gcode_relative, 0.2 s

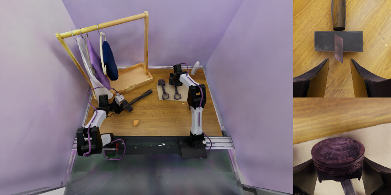R 530 -234 26, 48 -8 -87, -16 -99 0, 71. L 274 234 75, 51 -63 -58, -78 -63 1, 41. Camera -143 40 976, 49 0 -87, -1 -100 0

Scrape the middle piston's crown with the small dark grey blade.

T1 G91 G1 X-8.6 Y-0.6 Z20.0 A-1.3 B-7.4 C-0.1 S30.1
T2 G91 G1 X-0.7 Y1.1 Z-6.9 A0.0 B0.0 C0.0 S40.3
